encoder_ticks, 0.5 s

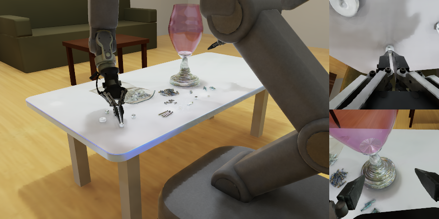R joints -120 49 43 114 34 0 -3, 309 -341 190, 80 19 -57, 25 -97 2, 88. L joints -20 -92 151 -69 -155 42 5, 252 269 21, -52 19 -83, -34 -94 0, 8. Camera -487 802 452, 64 -66 -40, -72 -70 0
678,2606,2541,3347,2436,2047,2012,88,1824,1007,3762,1260,279,2521,2107,8

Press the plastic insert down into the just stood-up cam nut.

678,2606,2541,3347,2436,2047,2012,88,1815,1008,3765,1248,284,2516,2115,23
